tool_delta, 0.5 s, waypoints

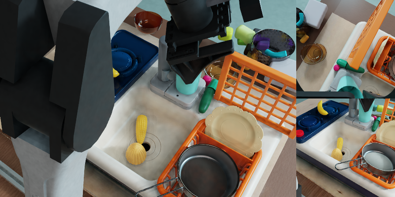R 70 437 390, 42 90 -8, -10 -4 -99, 63. Camera 552, 0 81 59, 100 0 0

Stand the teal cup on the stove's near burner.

R502501496501501500486
